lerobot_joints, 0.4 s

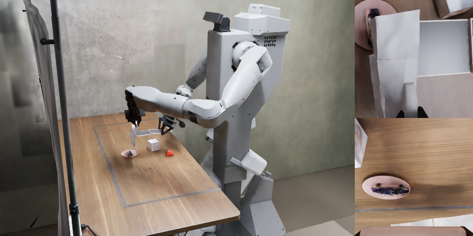R joints -19 -36 57 126 84 22 90, 422 -55 152, 52 -5 -85, 9 100 0, 61. L joints 60 31 -69 -88 3 43 80, 570 -16 224, -18 -37 -91, -98 14 14, 9. Camera 956 1705 901, -32 -88 -34, -94 34 0
{"right_j1.pos": -18.9, "right_j2.pos": -36.2, "right_j3.pos": 56.9, "right_j4.pos": 125.5, "right_j5.pos": 84.1, "right_j6.pos": 22.2, "right_j7.pos": 90.5, "right_grip.pos": 68, "left_j1.pos": 59.7, "left_j2.pos": 31.1, "left_j3.pos": -69.2, "left_j4.pos": -88.1, "left_j5.pos": 2.7, "left_j6.pos": 43.3, "left_j7.pos": 79.8, "left_grip.pos": 10}

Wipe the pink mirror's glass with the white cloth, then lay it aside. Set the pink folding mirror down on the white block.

{"right_j1.pos": -18.9, "right_j2.pos": -36.2, "right_j3.pos": 57.0, "right_j4.pos": 125.5, "right_j5.pos": 84.1, "right_j6.pos": 22.2, "right_j7.pos": 90.5, "right_grip.pos": 23, "left_j1.pos": 59.9, "left_j2.pos": 35.3, "left_j3.pos": -69.5, "left_j4.pos": -85.5, "left_j5.pos": 2.0, "left_j6.pos": 31.4, "left_j7.pos": 80.7, "left_grip.pos": 0}
